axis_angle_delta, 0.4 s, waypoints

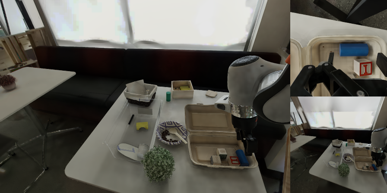R 246 -39 77, -24 -5 -97, -52 85 8, 74. Camera 274 464 589, 56 -61 -56, -77 -63 -8

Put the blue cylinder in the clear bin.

position: -0.6 0.4 -5.7; rotation: 0.37 -0.68 -0.63 1.6; gripper: 7.4
